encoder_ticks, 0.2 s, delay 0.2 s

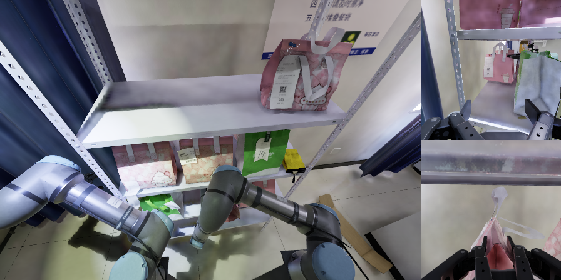R joints -22 -167 -92 79 22 -1, 574 72 230, 100 -1 1, -1 -100 0, 35. L joints -22 -150 -68 -129 48 170, 478 687 249, 35 -92 -17, -93 -36 1, 88. Camera -69 79 1140, 69 -3 -72, -4 -100 1
1798,147,1004,2951,2294,2039,35,1798,344,1276,582,2593,3985,88

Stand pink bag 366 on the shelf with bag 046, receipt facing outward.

1838,138,1066,2882,2264,2055,0,1798,344,1276,583,2593,3985,88
